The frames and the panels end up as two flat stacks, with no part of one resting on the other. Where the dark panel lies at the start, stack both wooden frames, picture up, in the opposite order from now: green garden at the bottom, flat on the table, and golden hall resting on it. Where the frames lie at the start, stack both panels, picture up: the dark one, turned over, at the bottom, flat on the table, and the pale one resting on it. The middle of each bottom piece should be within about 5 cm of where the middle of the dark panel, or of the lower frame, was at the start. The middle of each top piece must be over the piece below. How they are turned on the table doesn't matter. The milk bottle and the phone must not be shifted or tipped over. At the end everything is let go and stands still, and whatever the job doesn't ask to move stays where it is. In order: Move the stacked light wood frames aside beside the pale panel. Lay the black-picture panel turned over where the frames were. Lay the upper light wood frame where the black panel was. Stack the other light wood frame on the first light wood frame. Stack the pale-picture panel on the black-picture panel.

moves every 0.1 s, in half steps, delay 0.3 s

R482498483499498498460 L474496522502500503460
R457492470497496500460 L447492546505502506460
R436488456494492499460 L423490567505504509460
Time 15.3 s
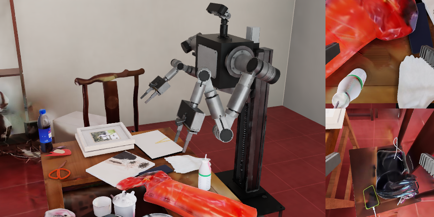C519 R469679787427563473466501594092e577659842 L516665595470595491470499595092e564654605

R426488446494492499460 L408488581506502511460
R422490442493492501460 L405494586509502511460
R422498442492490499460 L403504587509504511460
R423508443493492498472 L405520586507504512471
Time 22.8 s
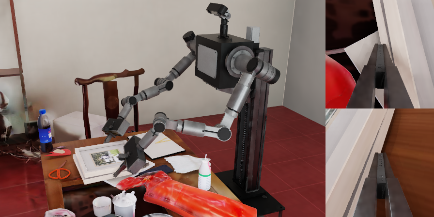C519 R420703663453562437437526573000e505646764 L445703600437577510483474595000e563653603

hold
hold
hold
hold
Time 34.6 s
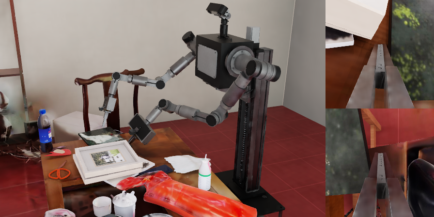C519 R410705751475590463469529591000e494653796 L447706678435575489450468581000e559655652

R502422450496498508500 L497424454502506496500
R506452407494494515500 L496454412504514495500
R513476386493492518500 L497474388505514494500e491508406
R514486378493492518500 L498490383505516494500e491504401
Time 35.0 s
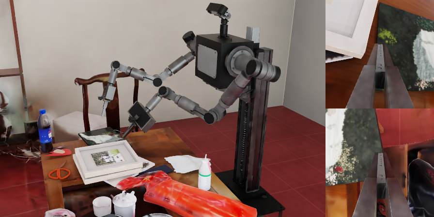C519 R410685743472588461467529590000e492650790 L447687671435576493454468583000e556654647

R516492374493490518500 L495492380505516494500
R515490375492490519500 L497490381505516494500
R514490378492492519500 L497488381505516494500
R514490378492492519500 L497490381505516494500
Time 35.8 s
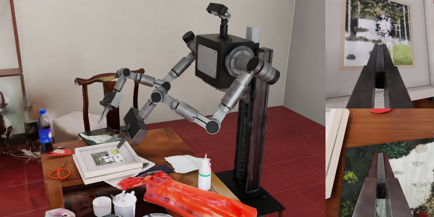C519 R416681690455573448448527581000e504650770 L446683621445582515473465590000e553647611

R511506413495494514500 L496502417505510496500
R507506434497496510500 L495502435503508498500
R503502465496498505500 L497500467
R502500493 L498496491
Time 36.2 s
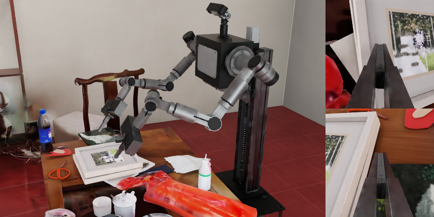C519 R418682671451565443442524578000e506647764 L446683602450583522480463591000e551639599

hold
hold
hold
R502512499 L504512499497498492500
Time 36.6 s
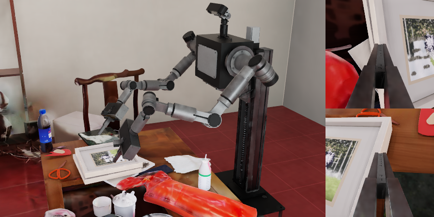C519 R418682666449563441441524577000e507646761 L445683597451584524481463591000e549634596

R506524498 L506524498493496485500
R506540498 L504536499496498488500
R504552499 L502548499498498494500
R503546500 L502544499
R500536500 L501536502
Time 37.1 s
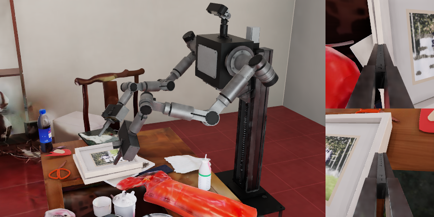C519 R419687666449563441441524577000e508647762 L446688598456587521477467592000e548633597

R500524497 L500524503
R504512495 L498514507
R506504485 L494506515
R508502478 L492502522
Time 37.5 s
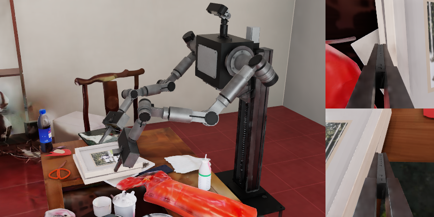C519 R419695666449563442441524577000e508647762 L446696598457588520476468592000e547634599

R513496480 L492498522
R513492485 L493494521
R511476489 L493476518
R507458489 L495460514
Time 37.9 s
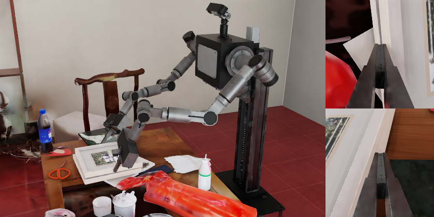C519 R420696664449564442441523578000e508646761 L445697600458589519476469592000e547634600

R505470491 L494472512
R504490492 L496490511
R505498494 L496496511
R505496494 L496496511
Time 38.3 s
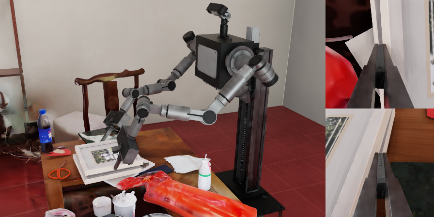C519 R421692664448564443441521578000e509646760 L445693600459590517474471592000e546633601

R505496494 L496496511
R507496492 L496498511
R505496494 L496496511
R505496494 L496496511
R505496494 L496496511
R515496503 L507496522
R525496513 L518496534
R544498534 L538498552
R560500552 L554498567
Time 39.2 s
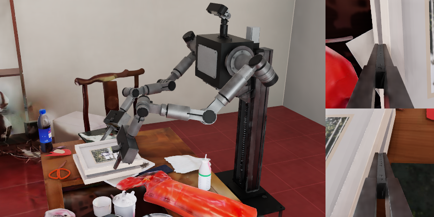C519 R421691664448564443441521578000e511648761 L446692601459589517474471592000e547635601

R572500563 L568500581
R579500573 L574500589
R586500578 L582500593503500500500
R588498581499498498500 L586502598
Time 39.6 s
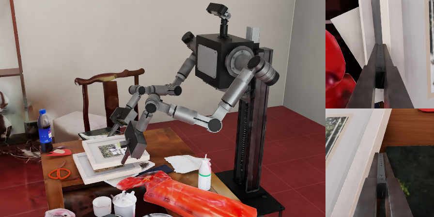C519 R432691676448564444441521578000e523658768 L457692612458589517474471592000e555646604

R590500584 L587500600
R590500584 L587498600
R590500584499498498500 L586498598
R590500584 L587500597502500499500
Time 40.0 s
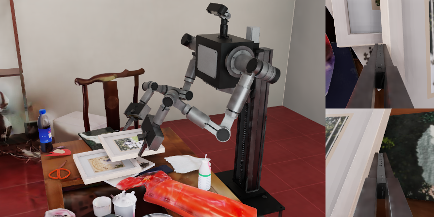C519 R450690695448564443441521578000e541668780 L476691632458589516473470592000e566659612

R590500584498496497500 L587498597e549536566
R589500586 L586498598e551532569
R575510571 L573508585
R564520557 L561518569501500502500
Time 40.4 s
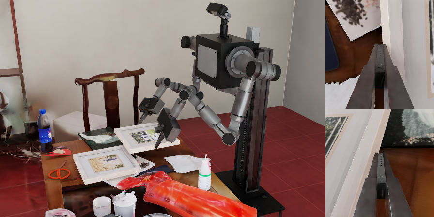C519 R469690714449564443440521577000e558671797 L495691651458590516472471591000e577667623

R538538529 L532538541
R515558506 L508556517
R508554497 L502554509e547510509
R506546495 L501548507e541508517
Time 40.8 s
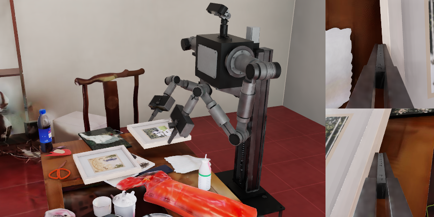C519 R480695728450565443439521577000e571670812 L507696665458589516471470591000e587672632

R502528496 L499530506
R502514499 L501514504
R495506509 L504506492
R487500520 L507504482
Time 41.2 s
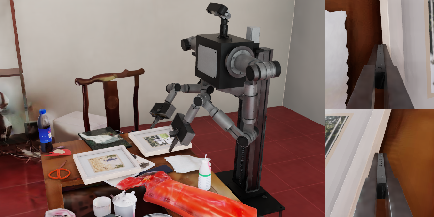C519 R481705728450565442439521576000e573669817 L507706665458589516471470591000e595673632

R491498512 L504502489e511502501
L502502496e507502509
hold
hold
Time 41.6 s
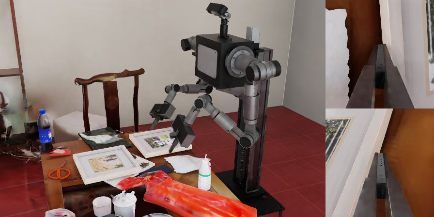C519 R480705729451564440439524576000e572669820 L508706664457589518473468591000e597674631

hold
R500468500 L499470498
R500438500 L499440498
R475436474 L470436470500502503500
R454444450 L443442443499502506500
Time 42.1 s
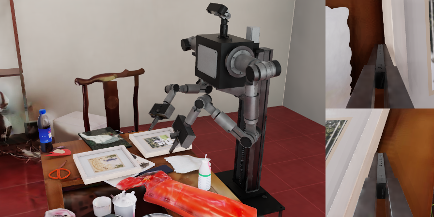C519 R480702729451563440438524575000e570669817 L508704663458589518473469591000e595673631

R439462431499500498500 L424464425501502507500
R432482421498498497500 L416484414499502508500
R429486418 L412488409499502508500
R428488419500500497500 L412488409500502510500
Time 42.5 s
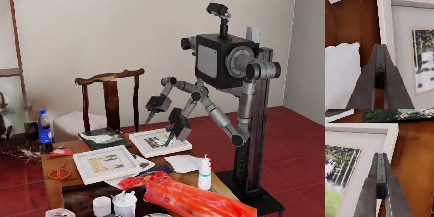C519 R471691720451564440439524575000e560672805 L498693653455587519476467591000e584670627

R428488419 L412488409500500510500
R430486420498498497500 L413490410499500508500
R432488419 L413488410499502508500
R429488418499500498500 L413488410499502508500
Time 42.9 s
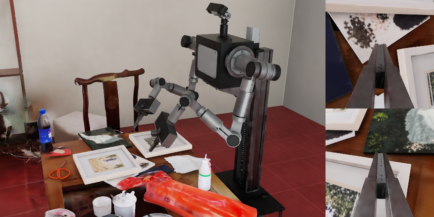C519 R456690703454565440439525575000e542670788 L479691634449584519479467592000e575665615

R430490420499500498500 L413490410499502508500e450454465
R432490421499498498500 L413490410499502508500
R435496426499498496500 L419496418501502507500
R438500429 L423500423501500507500
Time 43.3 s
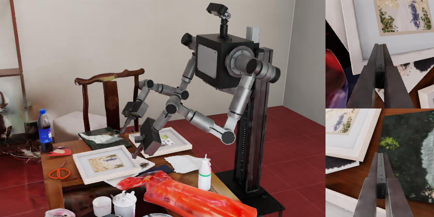C519 R441689685456566439439527574000e526663775 L460690614445581519483467593000e566656606

R452502444 L438500436501500507500
R461502457 L451500450
R480500477 L475500474
R495498494 L494496495
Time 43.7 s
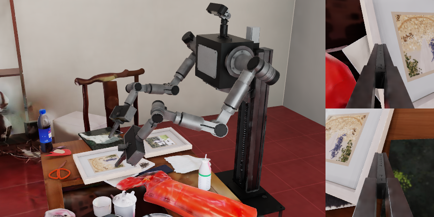C519 R428689671457566439439529574000e513654767 L444690598441578520486466593000e557646600

hold
hold
hold
hold
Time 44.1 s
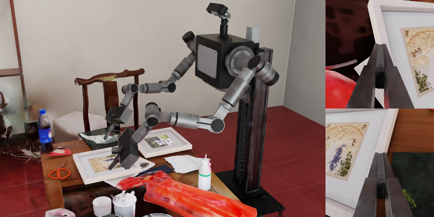C519 R426690668457566439439528574000e509649764 L441690594440578520486466593000e554641599

R488524497499496498500 L496524501500496500500
R475548494499492498500 L492550499498494501500
R480554497 L496558501
R493552501 L498556501
R502536499 L500536503
R504516495 L499516506
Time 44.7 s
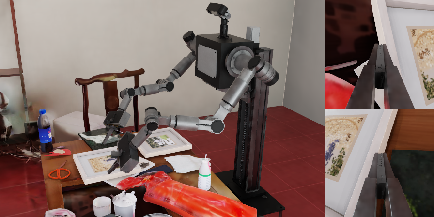C519 R423699667460566437436529571000e506648765 L439700594439578518484466593000e554643600

R506506485 L494506515
R507502479 L492502522
R509494483 L493498523
R512490486 L493496521
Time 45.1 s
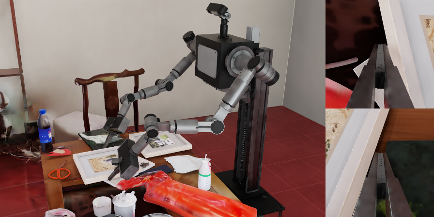C519 R423703666460566437437530572000e506647764 L439704596440578518484466593000e554644602

R507478489 L497482515
R505464494 L499466511
R504454492 L497458510
R505450491 L496452511
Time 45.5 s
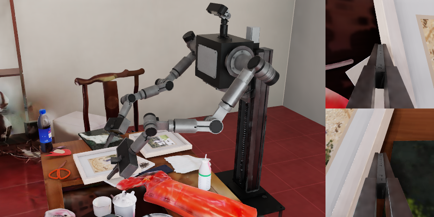C519 R424702665459567438438529573000e506646763 L439703597440579516482468593000e553644603

R504470492 L496472511
R504490492 L496492511
R505496494 L499498511
R504496495 L499498511
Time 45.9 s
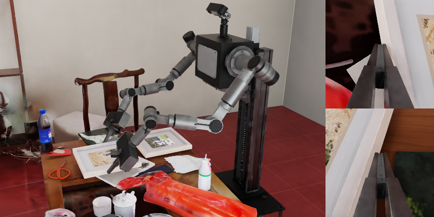C519 R424694664459567438438529573000e506646763 L438695596440579515482468593000e553643603

R505498494 L499498511
R505496494 L497498510
R504496495 L499498511
R504496495 L499498511
R504496492 L499498511
R512496503 L506496521
R524494514 L517498532
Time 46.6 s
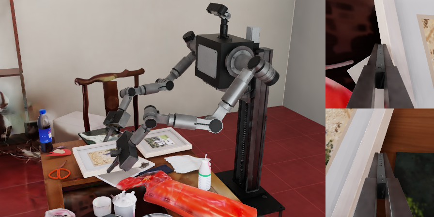C519 R424695664459567438438529573000e507647763 L438695596440579515481468593000e553644603

R541498534 L536500550
R555498548 L552500564
R571502562 L564502577
R578498571 L572500586
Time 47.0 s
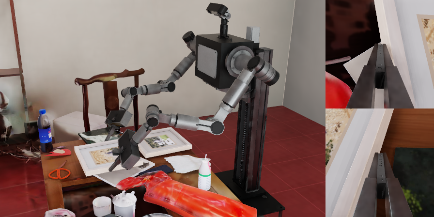C519 R428694669459567438438529573000e512652766 L443694601440578515481468593000e557648605

R583500578 L579502593
R585498581 L583502595
R589500583 L586502595
R589500583 L586502598
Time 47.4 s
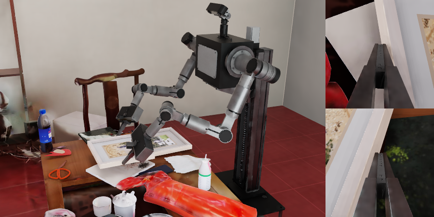C519 R444693685459567438438528573000e528664776 L458694617440578515482469593000e569660612

R588500584 L586500598
R588500584 L585500596
R588498584 L585500596
R589500583 L586500595
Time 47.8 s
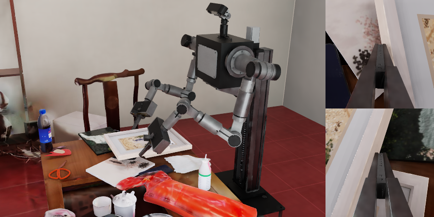C519 R462693704459567438438528573000e546671790 L476694636440578515481468593000e583669624

R583502578 L583502590
R577504574 L577504587e572508563
R551520546 L550520558e560504542
R526534520 L523534530
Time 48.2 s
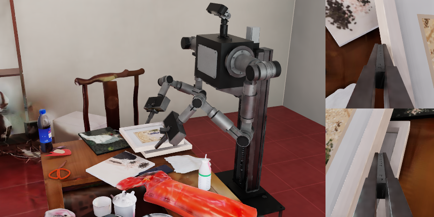C519 R480693723459567438437528573000e563671806 L494693655440578515481468593000e597673635

R511524507 L510526513
R504514502 L504514505
R495506509 L502506493
R491502517 L505502484
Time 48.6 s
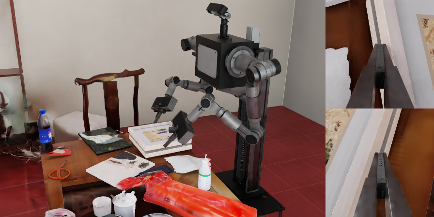C519 R487698730459567438437529572000e572669817 L501699662440578516482467593000e607674641

R493500511 L503500488
R497502502 L502500496
hold
hold
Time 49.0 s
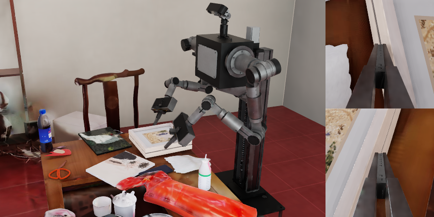C519 R486698731460566436437530571000e572669819 L502699661440578518484466593000e608674640

hold
R498470497 L498472497
R495440494 L496444495500498500500
R466450456501498504500 L477452470498490501500
R440470420502494509500 L462470444496484501500
R432482406500492510500 L455484436494482502500
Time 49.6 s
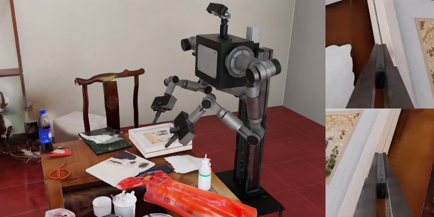C519 R484691729460566437436529571000e566670813 L501692660439578517482466592000e603674640

R427492402500492510500 L453494433492482503500
R426498401500492510500 L455498431494482502500
R426496401499492511500 L453498430494482502500
R426496401500492510500 L453500430494482502500
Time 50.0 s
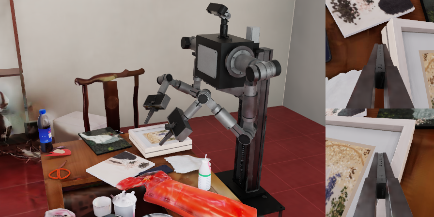C519 R471689712459564435431525568000e552672800 L493689647437578506472470591000e595673639

R427496399500492510500 L453500433494482502500
R427496399501492512500 L453498433494482502500
R427496402501492512500 L453498430494482502500
R427498402500492510500 L455502431494482502500
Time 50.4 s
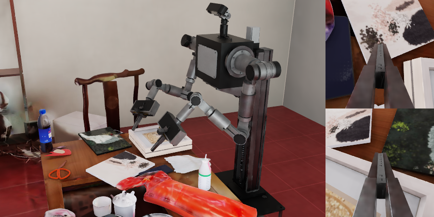C519 R455689690458561433426519564000e536669786 L483690632436577494460474588000e588672636

R430504403500494510500 L456506433492482503500
R435512409500494510500 L458514436494482502500
R438518416499492508500 L460520442496484501500
R449516434499494506500 L467516454496488501500
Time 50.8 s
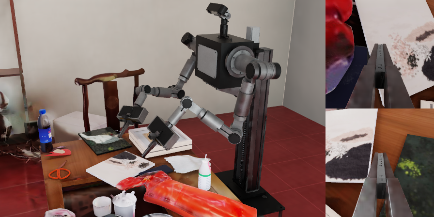C519 R440690669457559431421513560000e520661774 L473691617437575481448477582000e581670633

R462514448501498504500 L476514466496492501500
R481504472 L488508481
R497498492 L498502494
hold
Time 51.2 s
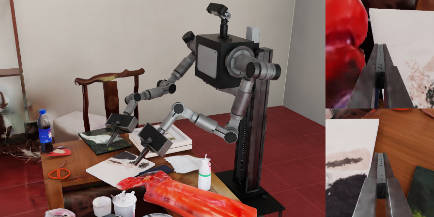C519 R429695655457557430418508557000e509650765 L465695607438574473441479578000e577668632

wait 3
R510528500 L504528505
R520554500 L507556509
R516558501 L506560508
R507552499 L504552505
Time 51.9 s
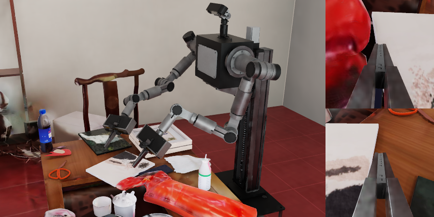C519 R428696653456556429418507557000e507648763 L465696606438573472440479578000e578668631

R503532498 L501532502
R502512496 L500516500
R507504492 L497506502
R511502489 L496502505
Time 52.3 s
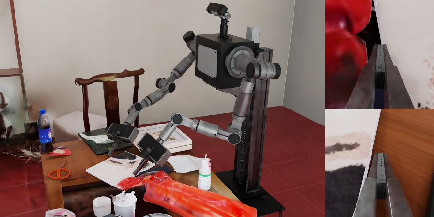C519 R431708654457557430418508556000e509648762 L466708608439574472440479578000e581670632

R516500488 L495498509
R515498491 L493494513
R509494493 L493492511
R508492491 L493490511
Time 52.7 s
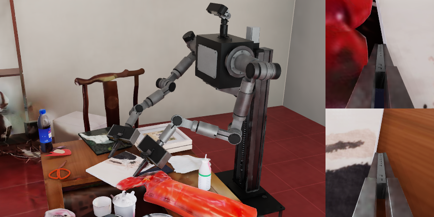C519 R432707652456556430418507557000e509647761 L466709608439574471439481577000e581669633

R505476494 L493476508
R505460496 L495462506
R505446496 L496444508
R505436496 L496434508
